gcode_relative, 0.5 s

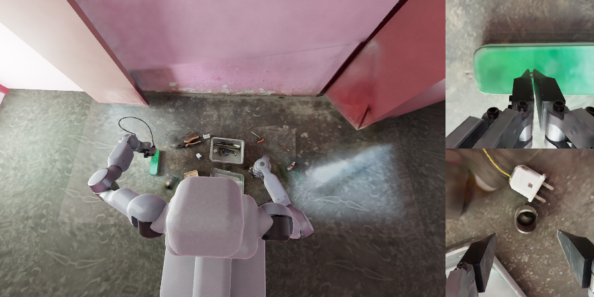R 282 -250 70, 0 0 -100, -50 -87 0, 59. L 400 506 77, 0 -14 -99, -100 -4 0, 4. Camera 40 -36 1433, 30 2 -95, 4 -100 -1

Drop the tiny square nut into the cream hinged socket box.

T1 G91 G1 X0.0 Y0.0 Z0.0 A0.0 B0.0 C0.0 S57.6
T2 G91 G1 X-25.8 Y-66.8 Z2.9 A-1.2 B0.0 C3.7 S0.0
